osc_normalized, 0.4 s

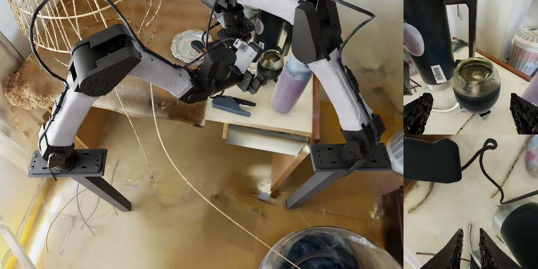R 377 -111 53, 12 -21 -97, 49 -84 24, 21. L 267 -154 99, 57 -77 -27, -80 -60 0, 90. Camera -280 5 748, 44 1 -90, -1 -100 -2

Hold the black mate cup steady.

[-0.001, 0.002, -0.001, 0.000, 0.000, 0.000, 0.53, -0.004, 0.004, -0.004, 0.006, 0.002, -0.001, -0.92]
